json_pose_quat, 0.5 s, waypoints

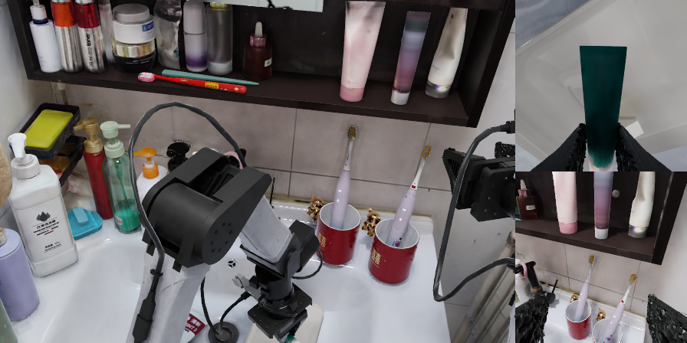R 294 -199 382, 92 38 -9, 38 -92 1, 72. L 308 15 -64, 7 -16 -98, 75 -64 16, 24. Camera -252 0 717, 80 11 -59, 16 -99 3
{"right": {"position": [0.294, -0.199, 0.382], "rotation": [0.128, -0.723, -0.145, -0.663], "gripper": 0.072}, "left": {"position": [0.308, 0.015, -0.064], "rotation": [0.089, 0.906, 0.413, 0.000], "gripper": 0.024}}

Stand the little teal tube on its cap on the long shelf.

{"left": {"rotation": [0.089, 0.906, 0.414, 0.001], "gripper": 0.007}}
